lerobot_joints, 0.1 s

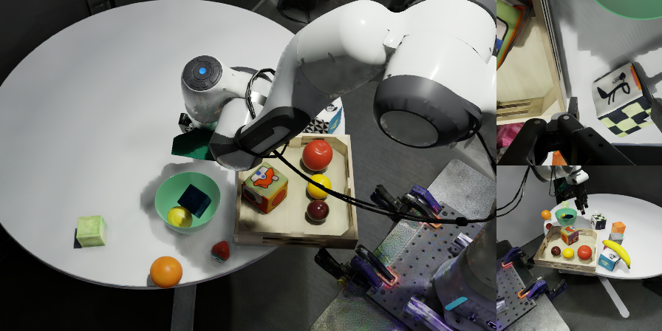R joints 31 31 -20 -116 -13 154 86, 636 95 142, 21 -22 -95, 85 53 6, 72. Camera 85 590 1110, 37 -42 -83, -75 -66 0
{"j1.pos": 30.9, "j2.pos": 31.4, "j3.pos": -20.0, "j4.pos": -115.7, "j5.pos": -13.1, "j6.pos": 154.4, "j7.pos": 85.6, "grip.pos": 81}

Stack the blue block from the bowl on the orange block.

{"j1.pos": 36.8, "j2.pos": 30.8, "j3.pos": -22.0, "j4.pos": -116.1, "j5.pos": -13.0, "j6.pos": 150.3, "j7.pos": 97.2, "grip.pos": 82}
